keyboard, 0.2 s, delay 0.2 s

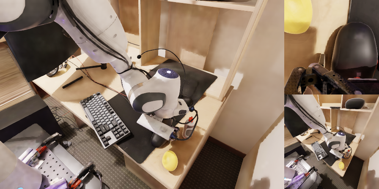R 83 612 414, 0 100 -3, -79 2 62, 88. Camera 619, -1 65 76, 100 1 0

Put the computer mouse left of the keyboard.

> x3
